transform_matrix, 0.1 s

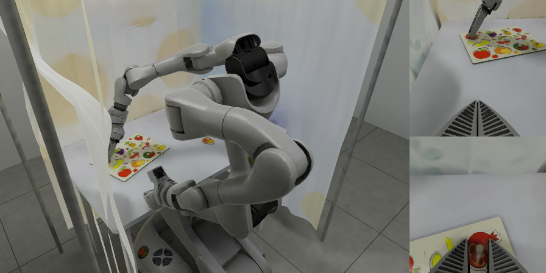R 388 225 25, 4 45 -89, 100 -8 1, 28. L 44 238 61, 79 -8 -60, -10 -99 0, 0. Base. Camera -710 673 895, 59 -57 -56, -69 -72 0
right matrix: 0.071 0.996 0.044 0.388 0.888 -0.084 0.451 0.225 0.453 0.007 -0.891 0.025; gripper: 0.028
left matrix: 0.599 -0.104 0.794 0.044 -0.061 -0.995 -0.085 0.238 0.799 0.002 -0.602 0.061; gripper: 0.000
base: 0.000 0.000 0.000

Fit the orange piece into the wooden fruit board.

right matrix: 0.068 0.997 0.043 0.387 0.890 -0.080 0.449 0.225 0.451 0.008 -0.893 0.033; gripper: 0.029
left matrix: 0.598 -0.103 0.795 0.044 -0.061 -0.995 -0.083 0.238 0.799 0.001 -0.601 0.061
